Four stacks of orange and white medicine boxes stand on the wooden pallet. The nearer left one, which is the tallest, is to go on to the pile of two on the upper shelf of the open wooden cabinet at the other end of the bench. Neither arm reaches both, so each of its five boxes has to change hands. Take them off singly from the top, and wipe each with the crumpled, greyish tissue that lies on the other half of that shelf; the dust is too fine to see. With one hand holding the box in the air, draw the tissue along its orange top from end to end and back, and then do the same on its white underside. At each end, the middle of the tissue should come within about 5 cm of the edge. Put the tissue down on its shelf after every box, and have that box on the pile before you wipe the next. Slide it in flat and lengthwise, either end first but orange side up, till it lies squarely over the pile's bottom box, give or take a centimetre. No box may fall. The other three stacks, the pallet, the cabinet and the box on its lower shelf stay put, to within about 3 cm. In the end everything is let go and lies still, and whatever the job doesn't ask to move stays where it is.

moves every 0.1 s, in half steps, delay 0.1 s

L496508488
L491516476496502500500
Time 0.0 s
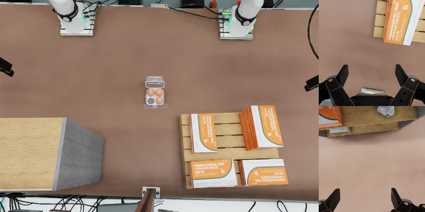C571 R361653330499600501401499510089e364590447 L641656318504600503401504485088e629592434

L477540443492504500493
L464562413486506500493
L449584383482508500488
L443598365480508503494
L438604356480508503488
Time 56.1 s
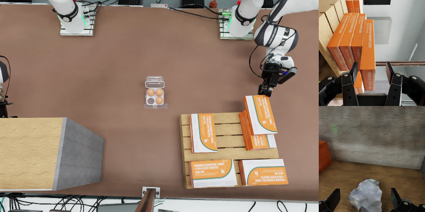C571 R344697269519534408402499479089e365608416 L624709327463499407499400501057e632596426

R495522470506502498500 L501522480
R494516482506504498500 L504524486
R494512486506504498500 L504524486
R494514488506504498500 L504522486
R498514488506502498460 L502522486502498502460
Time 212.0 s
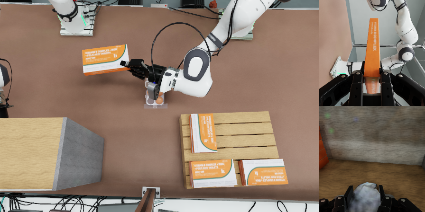C571 R343700268518536409402503481056e365609415 L463670352406502534498400500025e600617408

R497474520502502504528 L504434506498532500490
R495460558500496502520 L502444504498528502490
R495448598500492502506 L498452502500526502490
R498456644500488500505 L496468502500520504490
R505464678500482500500 L496476502500514504490
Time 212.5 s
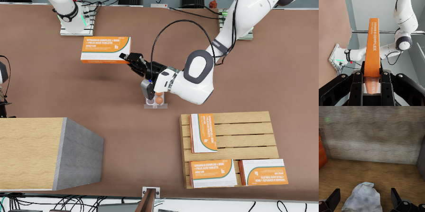C571 R341697273517538409401502483089e364606419 L464660353413505548495400501025e599619406

R527466695506472496500 L496486500500508504490
R547464703512464490500 L498490502500506504490
R580452674525458475500 L500490502
R606442645535456465500 L502490502
R621436619543454461495 L502490502
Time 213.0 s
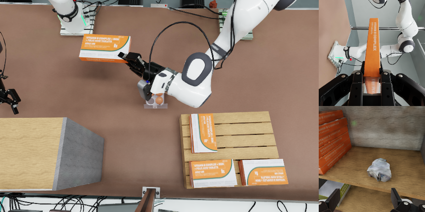C571 R344693300533545417406510468089e361594438 L464659353414504551496400502025e598622405

R625440605549454461495 L502490502
R619448601551454461493 L502492502
R613454599553456463500 L500496500
R604456595555456463500
R600454591555456463500
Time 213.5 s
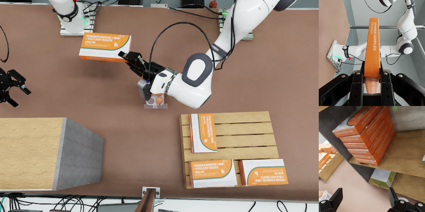C571 R369681317568553450427549452082e359590449 L464658353415503553497400502025e597623404

R598454590557456465495
R594460586557454467495
R592466582559454466493
R590470580559452468500
R588472578559452468500
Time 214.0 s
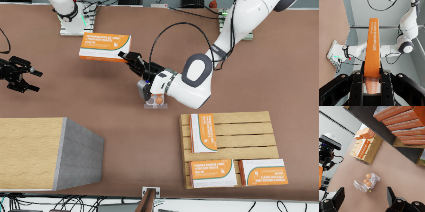C571 R390669332590542488457580458075e360592444 L464658353415503553497400502025e597623404

R588472578559450468500
R588468578559450468500
R590462576559452466500
R584458568555456467495
R580456562553460467495
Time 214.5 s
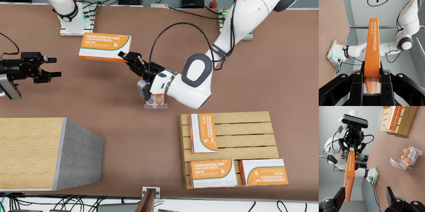C571 R408663345595522524483596479075e361597432 L464658353415503553497400502025e597623404

R555462549541468473494
R537470537531476479500
R513478522520486487500
R498480514512492494500
R490482510508496496500
